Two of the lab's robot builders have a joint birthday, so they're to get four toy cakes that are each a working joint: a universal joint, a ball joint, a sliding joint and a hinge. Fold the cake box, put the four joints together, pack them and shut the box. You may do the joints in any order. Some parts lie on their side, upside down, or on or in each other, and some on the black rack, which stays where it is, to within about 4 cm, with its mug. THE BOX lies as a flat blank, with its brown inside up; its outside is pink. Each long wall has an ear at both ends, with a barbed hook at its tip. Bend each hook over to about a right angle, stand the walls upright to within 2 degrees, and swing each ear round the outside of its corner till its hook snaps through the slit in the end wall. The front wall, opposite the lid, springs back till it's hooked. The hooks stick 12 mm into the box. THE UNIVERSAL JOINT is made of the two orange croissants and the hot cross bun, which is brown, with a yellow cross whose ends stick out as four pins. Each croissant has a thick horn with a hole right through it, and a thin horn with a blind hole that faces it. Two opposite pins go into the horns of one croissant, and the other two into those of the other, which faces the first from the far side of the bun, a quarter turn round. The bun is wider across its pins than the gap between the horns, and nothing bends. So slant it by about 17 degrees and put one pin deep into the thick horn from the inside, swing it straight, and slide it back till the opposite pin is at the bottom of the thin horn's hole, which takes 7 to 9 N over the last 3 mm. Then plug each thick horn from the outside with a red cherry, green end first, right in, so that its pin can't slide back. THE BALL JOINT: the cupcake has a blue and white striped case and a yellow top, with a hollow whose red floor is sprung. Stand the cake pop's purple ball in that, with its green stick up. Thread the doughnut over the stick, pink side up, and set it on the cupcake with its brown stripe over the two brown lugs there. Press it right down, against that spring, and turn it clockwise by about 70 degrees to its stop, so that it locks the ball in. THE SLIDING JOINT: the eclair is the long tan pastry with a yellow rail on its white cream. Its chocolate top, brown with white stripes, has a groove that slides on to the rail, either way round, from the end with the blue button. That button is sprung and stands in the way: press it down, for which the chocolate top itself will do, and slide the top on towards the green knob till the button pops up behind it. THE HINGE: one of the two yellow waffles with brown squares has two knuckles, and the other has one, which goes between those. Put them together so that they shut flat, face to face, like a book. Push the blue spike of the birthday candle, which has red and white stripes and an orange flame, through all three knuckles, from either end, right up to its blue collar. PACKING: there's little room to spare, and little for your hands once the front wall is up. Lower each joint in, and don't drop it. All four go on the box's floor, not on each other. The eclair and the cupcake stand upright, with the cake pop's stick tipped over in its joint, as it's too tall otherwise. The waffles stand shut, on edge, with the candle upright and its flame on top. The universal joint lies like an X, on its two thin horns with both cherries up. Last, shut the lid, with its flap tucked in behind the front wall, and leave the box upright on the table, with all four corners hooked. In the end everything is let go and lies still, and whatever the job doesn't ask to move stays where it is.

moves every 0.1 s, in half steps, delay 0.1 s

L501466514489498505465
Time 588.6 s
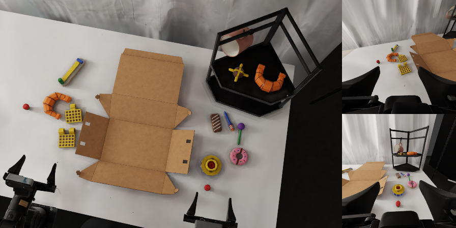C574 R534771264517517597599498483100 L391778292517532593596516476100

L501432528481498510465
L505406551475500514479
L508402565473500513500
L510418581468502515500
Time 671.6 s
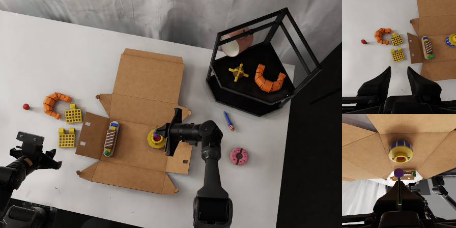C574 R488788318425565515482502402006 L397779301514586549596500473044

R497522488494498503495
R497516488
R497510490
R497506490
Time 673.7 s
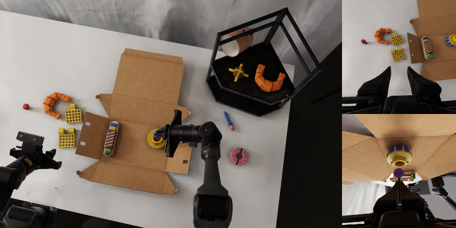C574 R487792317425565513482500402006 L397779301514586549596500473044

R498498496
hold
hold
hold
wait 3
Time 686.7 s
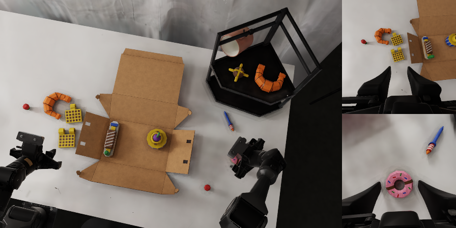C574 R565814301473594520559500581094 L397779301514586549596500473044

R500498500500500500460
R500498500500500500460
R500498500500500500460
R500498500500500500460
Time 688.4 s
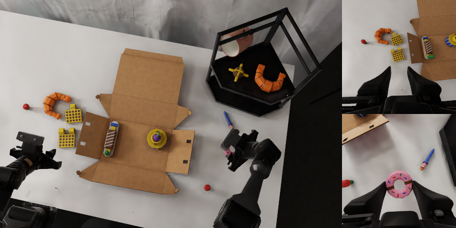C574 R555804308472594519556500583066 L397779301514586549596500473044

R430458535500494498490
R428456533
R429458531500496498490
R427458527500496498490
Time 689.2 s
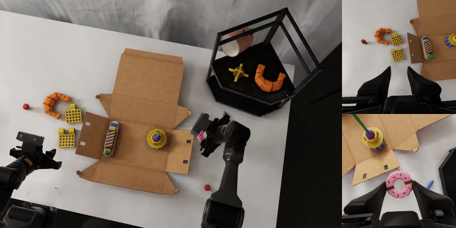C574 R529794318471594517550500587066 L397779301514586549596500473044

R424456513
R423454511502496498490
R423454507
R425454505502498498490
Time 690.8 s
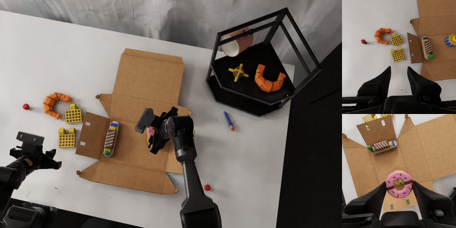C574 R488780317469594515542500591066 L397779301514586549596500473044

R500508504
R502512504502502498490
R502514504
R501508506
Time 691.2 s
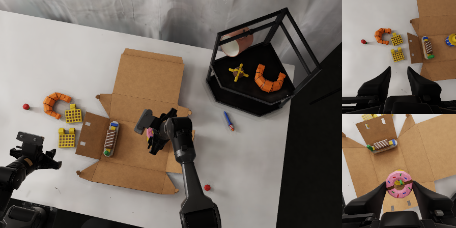C574 R488782317469594514543500590066 L397779301514586549596500473044

R501504506
R501500506
R501500506
R504500504
R504500504
R504500504
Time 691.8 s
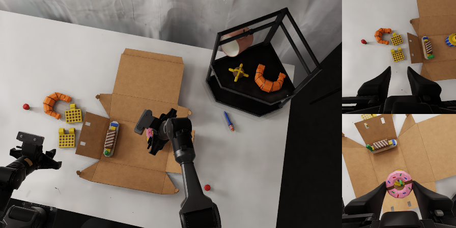C574 R487783317469594515543500590066 L397779301514586549596500473044

R504500504
R504500504
R502500504
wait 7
R508512503496502504490
R516524504493502507490
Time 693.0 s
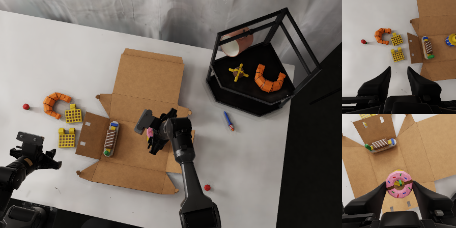C574 R488784317470594515543500590066 L397779301514586549596500473044

R514538503493502505490
R510544501
R500548498
R494546499
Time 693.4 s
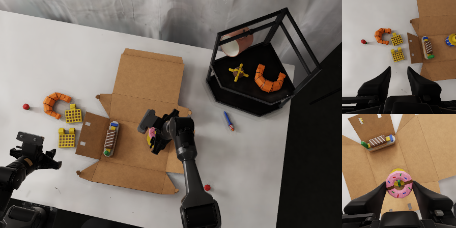C574 R489790318468594513544503590066 L397779301514586549596500473044

R492542499
R492536499
R492530497
R492520497
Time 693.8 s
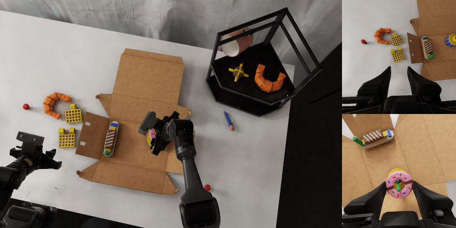C574 R489796318468594513545503589066 L397779301514586549596500473044

R492516497
R492516495
R492518495
R492520495
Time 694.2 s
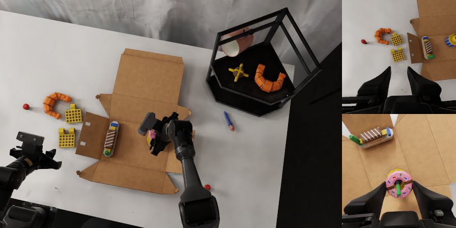C574 R488799318468594514545502589066 L397779301514586549596500473044

R492520495
R494514495
R494508495
R496504496
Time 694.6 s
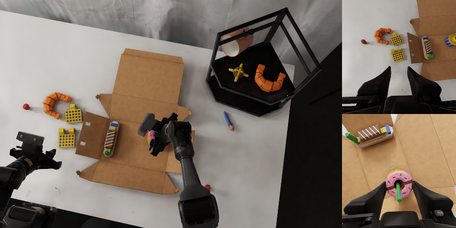C574 R488801318468594514545502589066 L397779301514586549596500473044

R497502494
R497502494
R497502494
R496502496
R496502496
R496502496
R496502496
R498502496
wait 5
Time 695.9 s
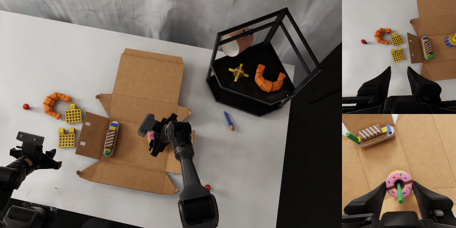C574 R487801318468594513545503589066 L397779301514586549596500473044

hold
hold
hold
R500504500500498500490
R500508500500496500490
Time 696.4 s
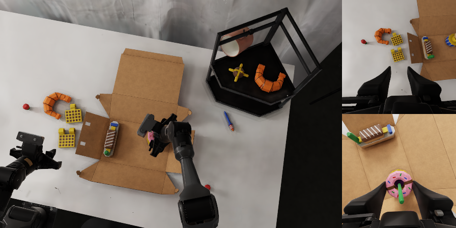C574 R487801318467594513544503590066 L397779301514586549596500473044

R500508500
R500508500
R500504500
hold
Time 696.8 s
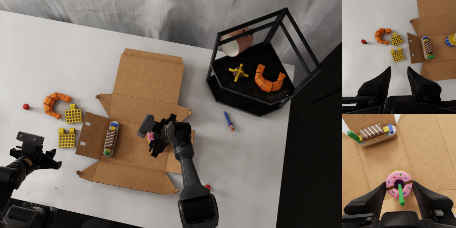C574 R487802317467594512543503590066 L397779301514586549596500473044

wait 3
R500510500
R500516500
R500514500
R500514500
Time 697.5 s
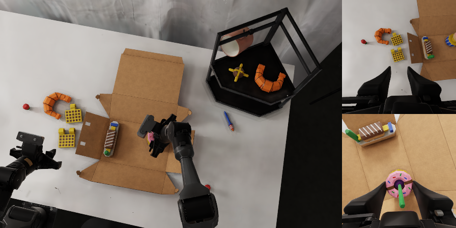C574 R487804317467594512543503590066 L397779301514586549596500473044

R500514500
R500512500
R500512500
R500514500
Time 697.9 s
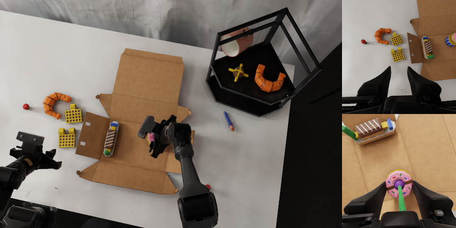C574 R487806317467594512543503590066 L397779301514586549596500473044

R498512502
R500508500
R500508500
R500508500
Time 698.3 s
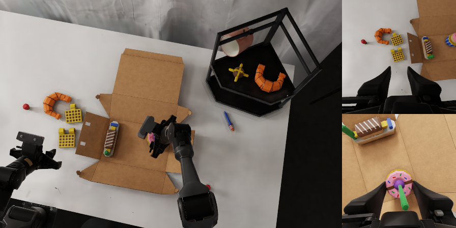C574 R487806317467594512543503590066 L397779301514586549596500473044

R500508500
R500506500
R502508500
R502506500
R500506500
R500506500
R500506500
R502506500
R502506500
R502506500
R500506500498510498490
R500506500498522498490
R502504500498532500490
R502504498498534500490
R504506496498534498490
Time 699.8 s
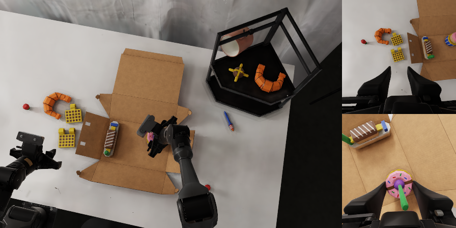C574 R486806318468593517554503584066 L397779301514586549596500473044

R505506494498534498490
R507504495496536498490
R507504493496536498490
R507506493496536500490
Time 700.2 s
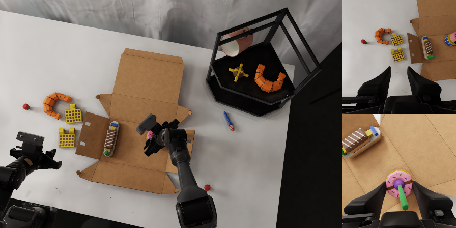C574 R486806319472593523569503572066 L397779301514586549596500473044

R507506493496534500490
R507504493496534498490
R507506491496534498490
R507506491496536498490
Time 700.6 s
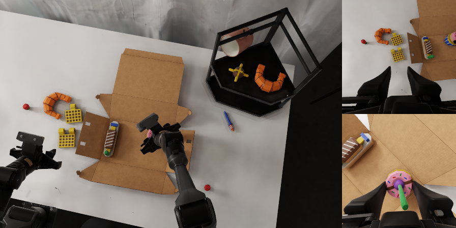C574 R486806319477593528582503558066 L397779301514586549596500473044

R507506491494536499490
R507506491494536499490
R507506489494534497490
R507506489496534498490
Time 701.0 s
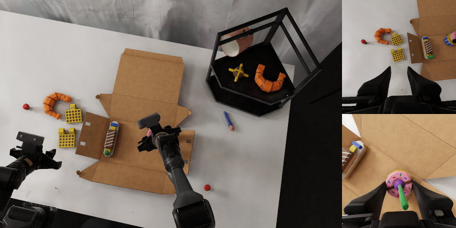C574 R486806319482593531591504541066 L397779301514586549596500473044

R507506489496536498490
R507506489494536499490
R507506489494536499490
R507506489494524497490
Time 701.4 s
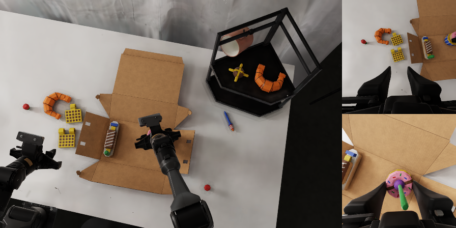C574 R486806319488593534597504523066 L397779301514586549596500473044

R507506487494514497490
R507506487494506497490
R507506487494504495490
R507506487494502495490
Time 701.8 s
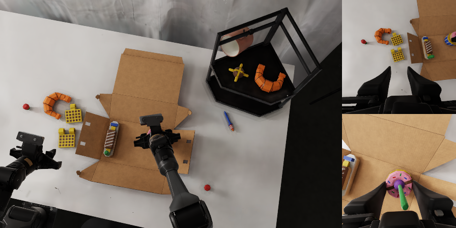C574 R486806319490593535598504518066 L397779301514586549596500473044

R507506487494502495490
R507506487494502497490
R507506487494502497490
R507506487494502495490
R507506487494502495490
R507506487494502497490
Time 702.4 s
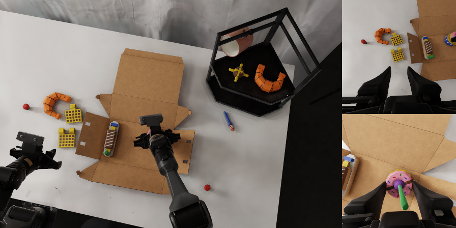C574 R486806319490593535598504518066 L397779301514586549596500473044

R507506487494502497490
R507506487494502497490
R507506487494512497490
R505506486494524497490
R505506486494534497490
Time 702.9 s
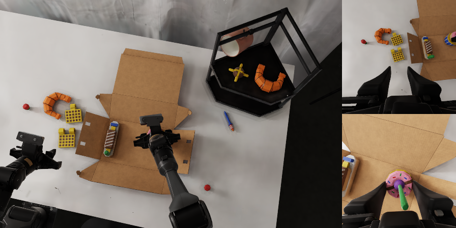C574 R486806319491593535599504513066 L397779301514586549596500473044

R506506484492538497490
R505506486492540499490
R505506488492540499490
R503506488494540497490
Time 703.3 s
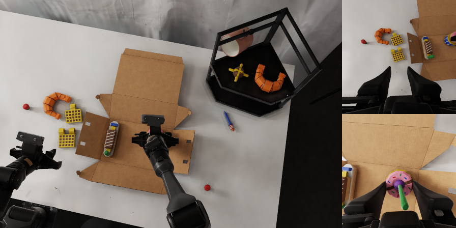C574 R486806319497593536600505493066 L397779301514586549596500473044

R503506488494540497490
R503506488494542497490
R503506488494542497490
R503506488494542497490
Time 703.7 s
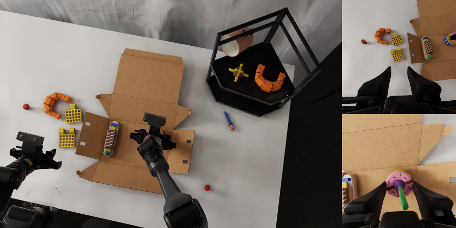C574 R486806319505593536596506473066 L397779301514586549596500473044

R503506488494542497490
R503506488494542497490
R503506488494542499490
R503506488494540499490
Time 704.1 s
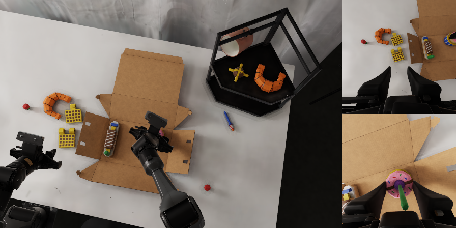C574 R485806319511594533588506453066 L397779301514586549596500473044

R503506488494540497490
R503506488494530497490
R503506488494518497490
R503506488496508498490
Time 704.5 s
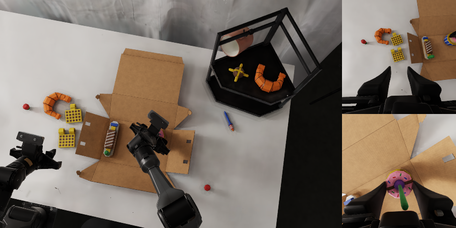C574 R486806319516594531580506440066 L397779301514586549596500473044

R501506488496506496490
R501506488496506496490
R501506488496504498490
R503506488494504497490
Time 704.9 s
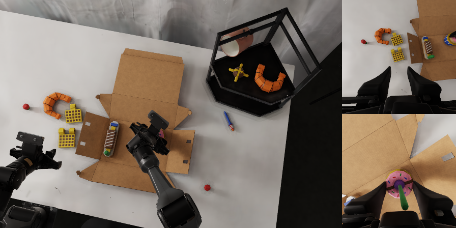C574 R485806319516594531580506440066 L397779301514586549596500473044

R503506490494504497490
R503506490496504498490
R503506490496504496490
R503504490496504498490
R503506488496504498490
R503506488496504498490
R503506488494504497490
R503506488494504497490
R501508490496504498490
R503510490496504496490
R503508490496514498490
R501508488494524497490
R501508488494532497490
R499508488494534497490
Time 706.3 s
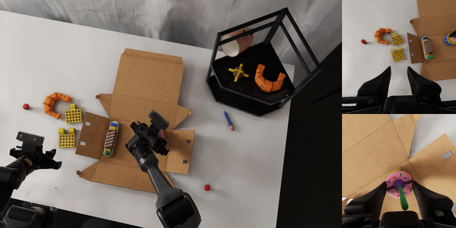C574 R486806319519594529574506433066 L397779301514586549596500473044

R499510488494534499490
R497508488496534500490
R497508486496536500490
R497508486496536500490
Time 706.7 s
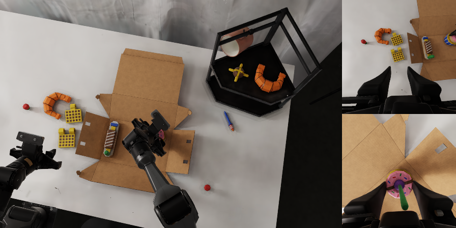C574 R486806319523594525562506422066 L397779301514586549596500473044

R497508486494526499490
R497508486494516497490
R495508487494508497490
R495508487496506500490
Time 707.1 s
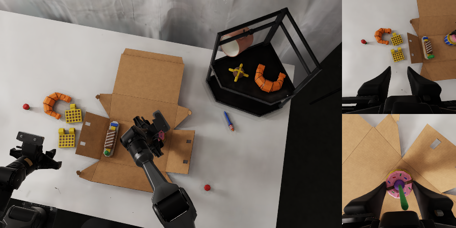C574 R486806319526594523555505417066 L397779301514586549596500473044

R495508485496504500490
R495508485496504500490
R495508485496504500490
R497508486496504500490
R495508485496504500490
R497508488496504500490
R497508488496504500490
R497508488
R497508488
R495508487
R497508488
R497506488
